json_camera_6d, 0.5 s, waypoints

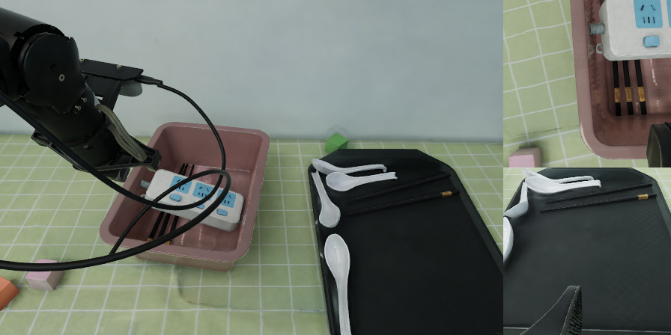R 317 190 378, 0 -36 93, 100 -3 -1, 100. L -172 5 475, 3 40 92, 97 21 -12, 0. Camera 530, 0 -73 -68
{"right": {"position": [0.317, 0.190, 0.378], "rotation": [-0.036, -0.933, -0.358, 0.999, -0.033, -0.015], "gripper": 0.100}, "left": {"position": [-0.172, 0.005, 0.475], "rotation": [0.242, -0.893, 0.380, 0.970, 0.212, -0.120], "gripper": 0.000}}

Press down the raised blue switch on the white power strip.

{"right": {"position": [0.317, 0.190, 0.378], "rotation": [-0.036, -0.933, -0.358, 0.999, -0.033, -0.015], "gripper": 0.100}, "left": {"position": [-0.140, 0.008, 0.549], "rotation": [0.342, -0.784, 0.518, 0.936, 0.336, -0.108], "gripper": 0.000}}
